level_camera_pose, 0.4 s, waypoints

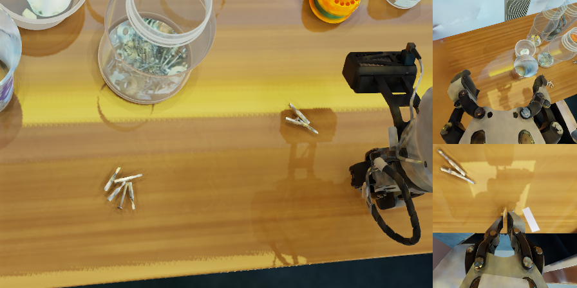R 362 827 158, 0 100 0, 99 0 11, 8. L -153 629 213, 20 57 80, 97 -2 -22, 120. Camera 847, 22 95 22, 97 -22 0
R591707290500600500599500511008 L462657303520557580597498478120

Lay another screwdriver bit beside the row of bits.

R586701294500600500596500527009
